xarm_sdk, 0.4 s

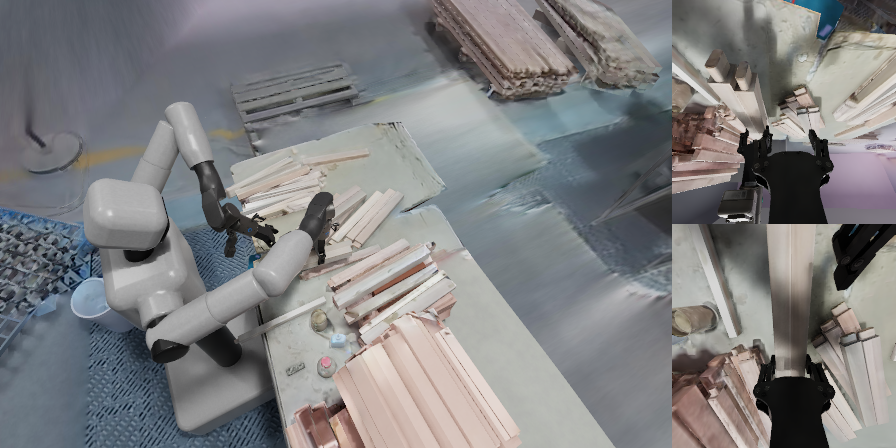R 473 -38 106, -11 1 -99, 13 99 0, 50. L 365 57 157, 54 -3 -84, 5 100 0, 72. Camera 247 -653 1238, 25 51 -82, 89 -45 -1
right.set_servo_cartesian([473.5, -38.2, 106.2, 180.0, -6.2, 172.3])
right.set_gripper_position(591)
left.set_servo_cartesian([364.8, 56.8, 157.4, 179.8, 32.9, 176.9])
left.set_gripper_position(843)

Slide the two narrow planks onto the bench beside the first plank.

right.set_servo_cartesian([386.8, -63.7, 103.9, 180.2, -6.2, 176.7])
right.set_gripper_position(103)
left.set_servo_cartesian([413.8, 107.4, 151.0, 179.4, 29.4, 182.9])
left.set_gripper_position(590)
